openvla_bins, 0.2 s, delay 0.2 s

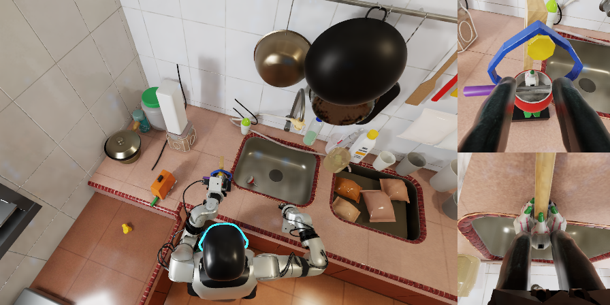R 271 254 1121, 7 -1 100, -99 -12 7, 17. L -39 123 1070, 16 -57 80, 99 12 -11, 32. Camera 1131, 2 -54 -84

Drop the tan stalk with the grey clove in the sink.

124 124 119 122 124 135 4 128 131 126 130 128 141 114
